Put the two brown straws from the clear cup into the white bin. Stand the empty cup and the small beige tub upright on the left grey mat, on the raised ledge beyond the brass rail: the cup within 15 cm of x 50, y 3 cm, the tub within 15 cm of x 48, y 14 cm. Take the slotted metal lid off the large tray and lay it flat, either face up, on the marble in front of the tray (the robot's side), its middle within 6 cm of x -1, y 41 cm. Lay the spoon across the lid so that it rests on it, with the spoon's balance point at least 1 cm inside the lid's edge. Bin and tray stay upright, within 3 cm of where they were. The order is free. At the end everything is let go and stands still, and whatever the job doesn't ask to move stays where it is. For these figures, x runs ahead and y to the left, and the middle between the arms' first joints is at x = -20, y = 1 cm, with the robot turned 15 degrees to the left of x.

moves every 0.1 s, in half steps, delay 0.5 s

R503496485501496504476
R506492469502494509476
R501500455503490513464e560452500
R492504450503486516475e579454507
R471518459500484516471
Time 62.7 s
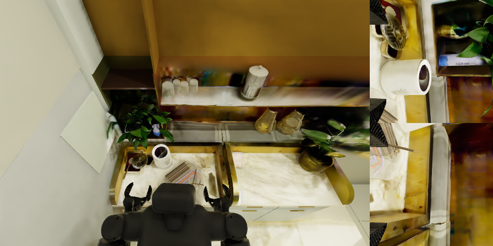C552 R548773338485526595599502515105e564719199 L434771339512524596599503487105e420722199

R462520477500488513480
R468514490502494509487e531512516
R475510495502494509485e538512518
R472512492502492509488
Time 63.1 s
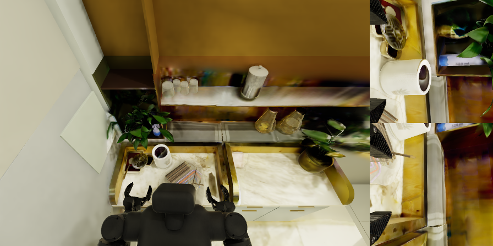C552 R548770331476520595597511522070e570714199 L434771339512524596599503487105e420722199

R476510494502494506491
R482508497501496504500
R485506497501496504500e515508508
R487504497e518506509
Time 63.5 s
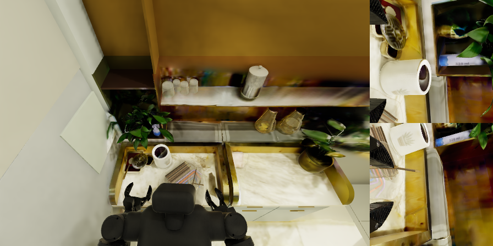C552 R541774328468517593594518529046e576714201 L434771339512524596599503487105e420722199

R487504497500498503500
R487504497501498504500
R486506496501496504500
R490504498
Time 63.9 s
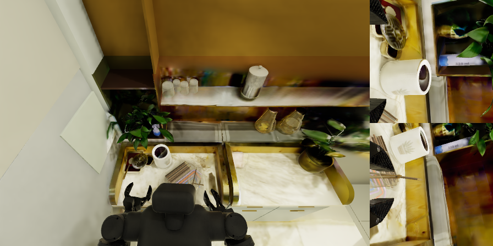C552 R538775327465515593593521531040e578716203 L434771339512524596599503487105e420722199

hold
hold
hold
R495504509
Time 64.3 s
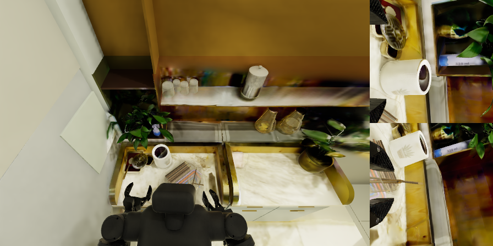C552 R536776326463514592592523533040e580717204 L434771339512524596599503487105e420722199

R491506518
R483510533502500499491
R478514545502500499491
R477510550502500499490
R480506551502500499494
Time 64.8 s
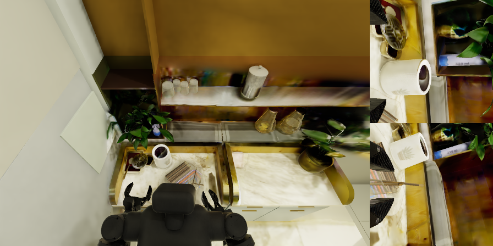C552 R535776327463514592591523534040e580720205 L434771339512524596599503487105e420722199

R485502538
R490498529
R496500514500502500471
R499498506500502500472e509504508
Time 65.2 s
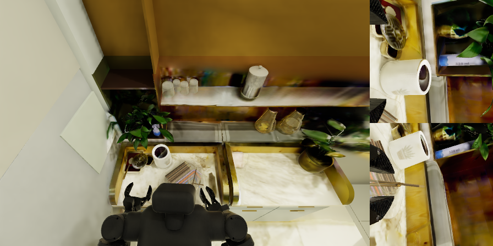C552 R531779336462515592591522534031e579727208 L434771339512524596599503487105e420722199

R498498501500500500481e512500505
R498498501500500500494
R498498501500500500494
R500498500500500500494
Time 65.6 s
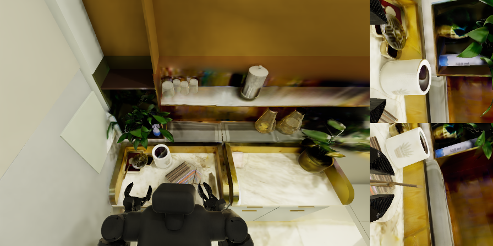C552 R529780340463514592592522534013e579732210 L434771339512524596599503487105e420722199

R502486499
R503474497
R512450495500494500494
R516434494500486500494
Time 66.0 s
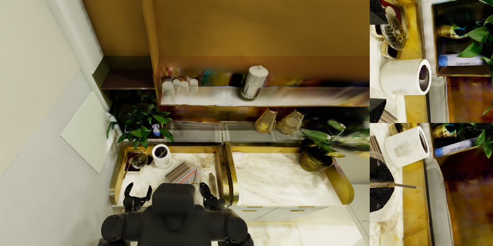C552 R529779340463514592592522534007e580731211 L434771339512524596599503487105e420722199

R519420497502474499494
R520418499500464497494
R521416503502460496494
R522416505503460495494
R514430504503464487494
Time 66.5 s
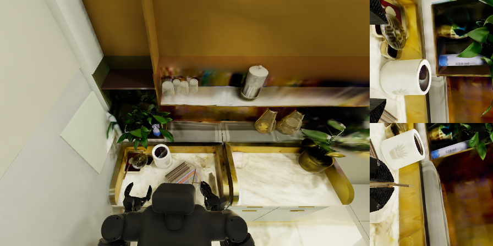C552 R531770340459514590590523538007e586725211 L434771339512524596599503487105e420722199

R503440503503468482494
R484456500504472476494
R473468499503476469494
R465472498503476469494
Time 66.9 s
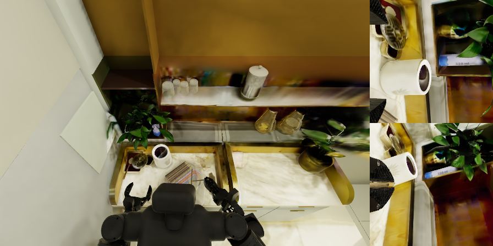C552 R535751340434514574575523562007e602711218 L434771339512524596599503487105e420722199

R465470498506476469494
R473478499505482475494e530476542
R482482500504488483494e523480533
R492494499501494492494
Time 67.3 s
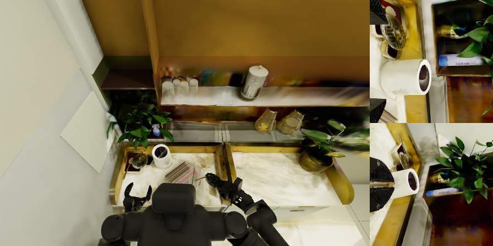C552 R532744340425524562565513575007e610704224 L434771339512524596599503487105e420722199

hold
hold
hold
hold
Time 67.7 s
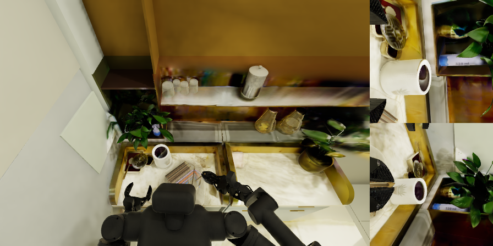C552 R527740340423536552556500583007e615700231 L434771339512524596599503487105e420722199

R498496517505500506494
R498490535509500514494
R500488547511500517494
R500488547510500515494
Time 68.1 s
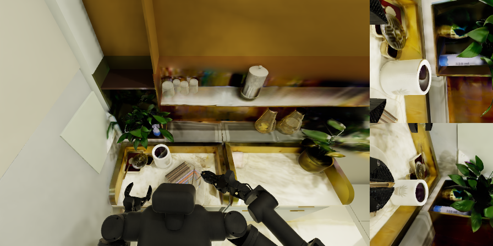C552 R526739340422535552556500583007e617700234 L434771339512524596599503487105e420722199

R501492541509500514494
R501494533507500512494
R502496527505500509494
R502496522504502507494
R501496517505502506494
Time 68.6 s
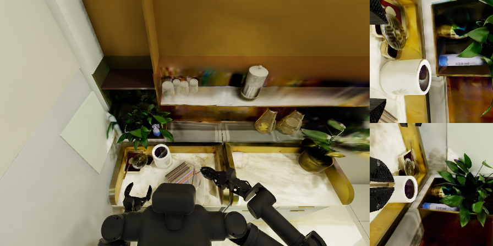C552 R526737348419524554556499583007e619702240 L434771339512524596599503487105e420722199

R500498516504500505494
R500498516504500505494
R501496517502500506494
R502498514502500506494
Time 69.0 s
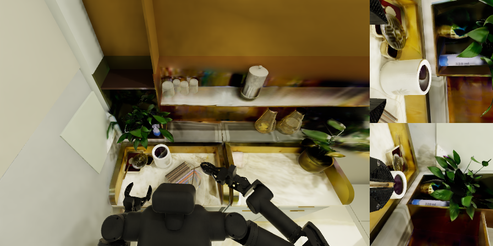C552 R526735354418515555556500583007e622704247 L434771339512524596599503487105e420722199

R502500509
R503502503
hold
hold
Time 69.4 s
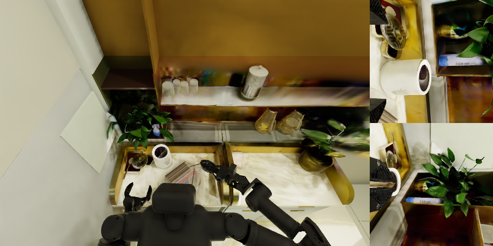C552 R526734356417511555556500583007e623705250 L434771339512524596599503487105e420722199

hold
hold
hold
hold
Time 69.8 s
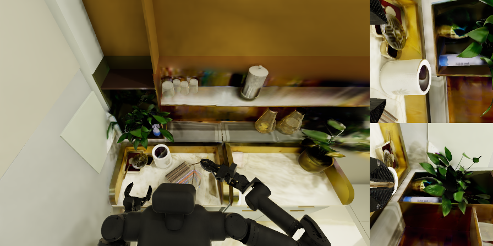C552 R526734357417509556556500583007e623705254 L434771339512524596599503487105e420722199

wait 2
R490498506e503502513
R464494522497500500494e509506548
R434492537496498495494e513502591
R418494540495496488494e512486615
R427502535496496480494e505466615
R448508525499498477494e500454594
R470508514500500482494e498464557
R487506503499500490494e498486523
R496502498
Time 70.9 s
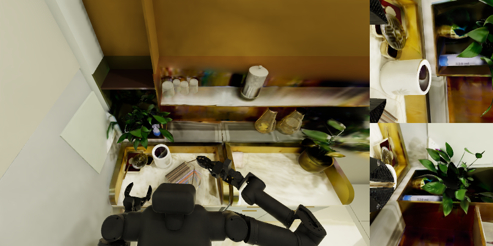C552 R516734365419514556557501582007e625704266 L434771339512524596599503487105e420722199

hold
hold
hold
hold
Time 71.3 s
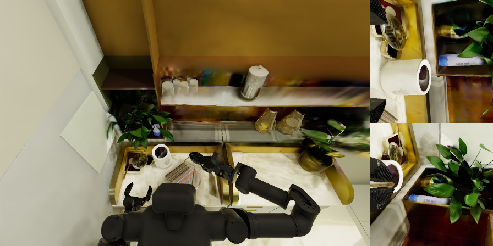C552 R510735369421525556557494582007e625698280 L434771339512524596599503487105e420722199

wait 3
R503500500e500502497
R514504507503504500494e501506489
R530506517504508499494e502514477
R546514524504512499494e501524467
R554514528506514501494e499534459
R554518528504516502494e497544456
R550520529505518503494e493556457
R539520525508516506494e486568462
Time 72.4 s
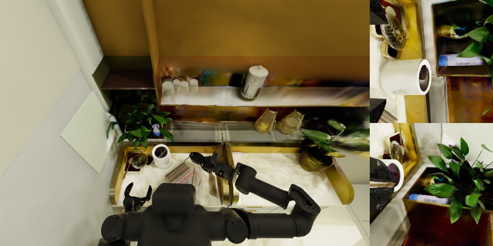C552 R512736369422524558558493581007e625700278 L434771339512524596599503487105e420722199

R522520523508514509494e480578467
R501520520506510510494e472586479
R476516515506504513494e467590491
R449510511507500515494e459592503
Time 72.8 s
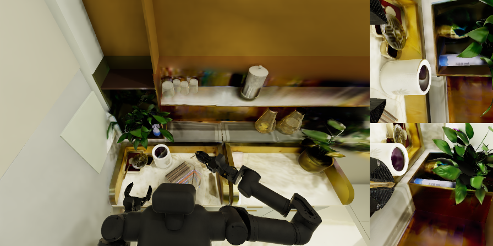C552 R522740375429522567567489574007e624708270 L434771339512524596599503487105e420722199

R427502509510494515494e453592519
R406492503510490515494e448586531
R394486498510488512494e445576541
R387478490512484511494e446566545
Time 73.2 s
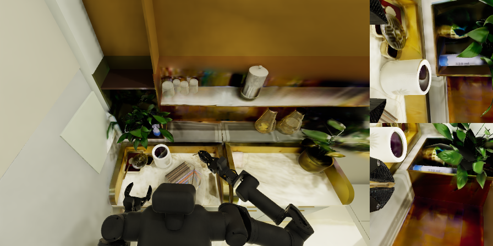C552 R523744378433513573572490568007e619724266 L434771339512524596599503487105e420722199

R388472484512482511494e449554548
R395472481511484509494e453542547
R411472481509486505494e461532543
R433478483508488504494e470522533
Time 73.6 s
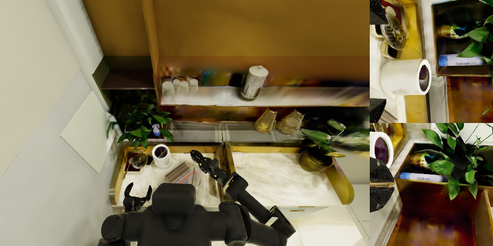C552 R503743379428501569569491572007e608742271 L434771339512524596599503487105e420722199

R458486488504492502494e481512521
R481496495e492506509
R494498499
hold
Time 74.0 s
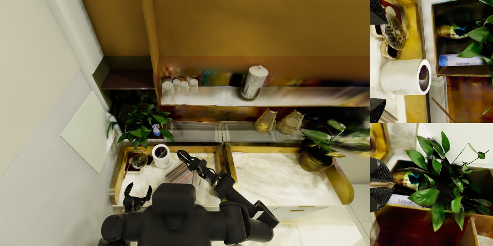C552 R484738375421492561561488578007e601750278 L434771339512524596599503487105e420722199

hold
hold
hold
R483512511499500498494
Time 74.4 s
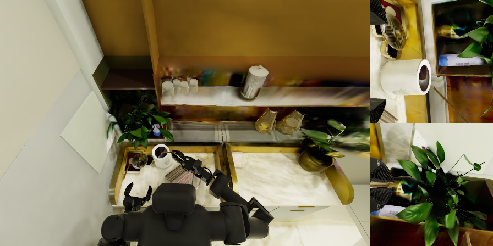C552 R481737374420492559560488579007e597752282 L434771339512524596599503487105e420722199

R469528526496500495494
R459538535494500492494
R455540540491500489494
R452538540491500489494
R471520524495500494494
R469518526490502488494
R458526537483504480494
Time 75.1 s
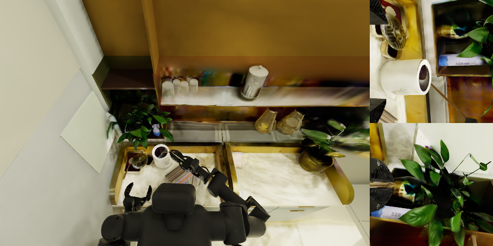C552 R475743379420497559559488580007e592755286 L434771339512524596599503487105e420722199

R460510531490502485494
R462514532487502482494
R457532539478502474494
R466508528489500483494
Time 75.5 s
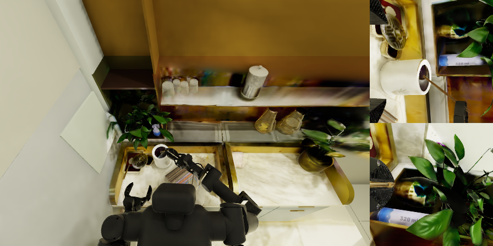C552 R469749385420507560559489580007e585756294 L434771339512524596599503487105e420722199

R472514526489502483494
R470546530478504474494
R463544531476502471494
R472538529480502473494
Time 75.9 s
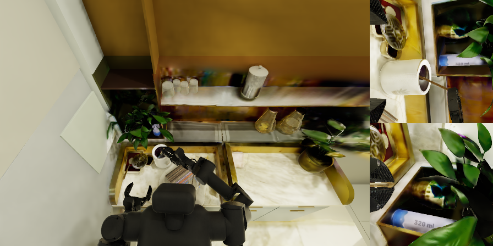C552 R460755391424527559559491581007e576756305 L434771339512524596599503487105e420722199

R481526518487502482494
R489524512490502485494e477468535
R494532508487502485494e483464535
R497526513490502485494
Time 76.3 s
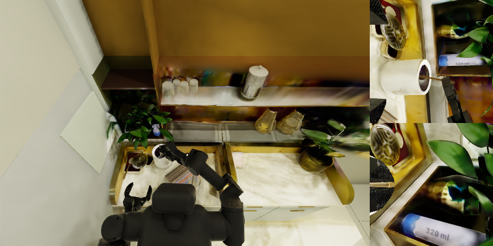C552 R454762396431547555558492581007e564751317 L434771339512524596599503487105e420722199

R496520508493502488494
R497518505494502492494
R497516503494502492494e498472523
R498516504494500492494e501466526
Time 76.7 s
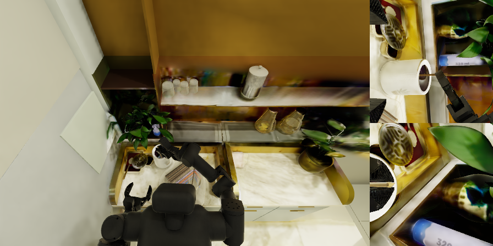C552 R451769399438560550558493581007e555746325 L434771339512524596599503487105e420722199

R505514512497500490494
R504516507495502491494
R496510501496500495494
R498504501e506480513
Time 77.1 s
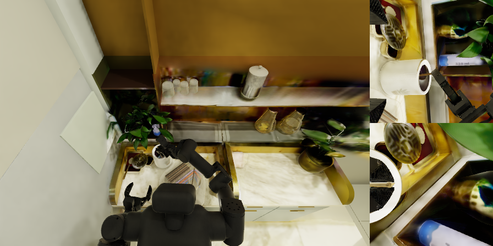C552 R450773399443567546558494581007e551740330 L434771339512524596599503487105e420722199

Re512482511
R509504508
R505504503
R504502502
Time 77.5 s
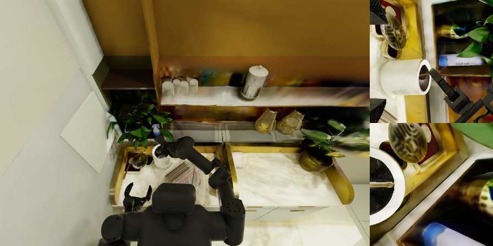C552 R450775401446571545558493581007e550737332 L434771339512524596599503487105e420722199

hold
hold
hold
hold
